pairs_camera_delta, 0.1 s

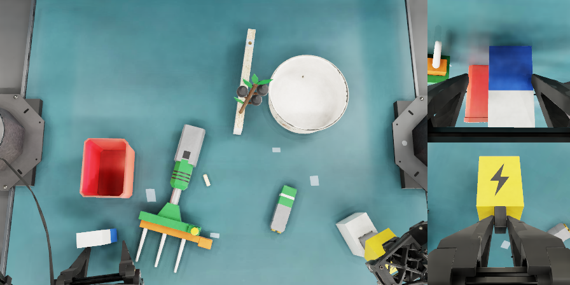R 300 177 610, 3 28 96, -88 46 -10, 12. L -207 210 717, -9 -58 81, -99 12 -3, 63. Camera 791, 0 -20 -98

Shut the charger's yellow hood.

R: position x=-8 y=-14 z=+8 rotation rx=-9.5 ry=+5.3 rz=-0.6 grip=-12 | L: position x=+0 y=+0 z=+0 grip=+1
